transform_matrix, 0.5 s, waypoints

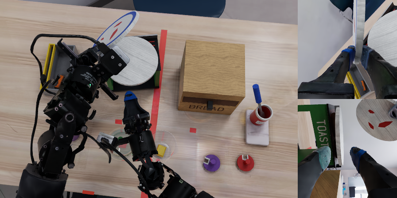R 317 71 175, 92 38 -1, 1 -1 100, 28. L 383 133 280, 90 -10 -43, -38 -66 -65, 7. Camera 54 -10 899, 34 4 -94, 12 -99 0
right matrix: -0.384 0.011 0.923 0.317 0.923 -0.010 0.384 0.071 0.014 1.000 -0.006 0.175; gripper: 0.028
left matrix: 0.213 -0.383 0.899 0.383 -0.745 -0.659 -0.105 0.133 0.632 -0.647 -0.426 0.280; gripper: 0.007

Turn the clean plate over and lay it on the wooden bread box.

right matrix: -0.371 0.006 0.928 0.329 0.929 0.002 0.371 0.070 0.000 1.000 -0.007 0.169
left matrix: 0.517 -0.293 0.804 0.400 -0.521 -0.853 0.024 0.205 0.679 -0.432 -0.593 0.278; gripper: 0.000
